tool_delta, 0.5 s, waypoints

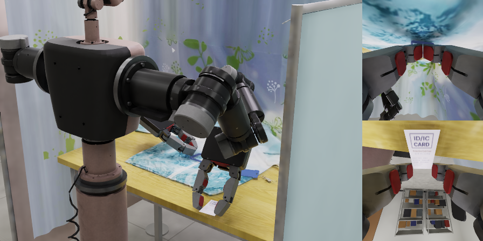R 82 713 1221, -32 78 -53, 85 -1 -53, 54. L 59 725 1703, 76 50 -41, 47 0 88, 3. Camera 752, 0 33 95, 100 0 0

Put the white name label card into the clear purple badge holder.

R496497468501500500499 L500500500500500500499
